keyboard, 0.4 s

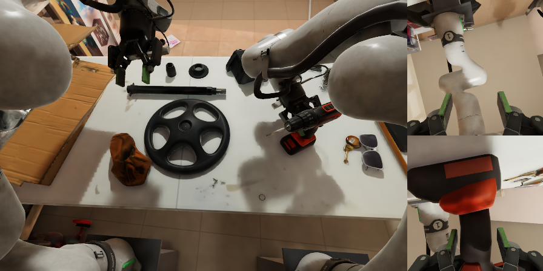R 338 598 344, 42 40 -81, 90 -14 40, 63. L -188 356 349, -3 38 -92, 97 -22 -12, 68. Camera 699, -4 88 48, 100 4 0

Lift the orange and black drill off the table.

R> d3 f3 s6 x40
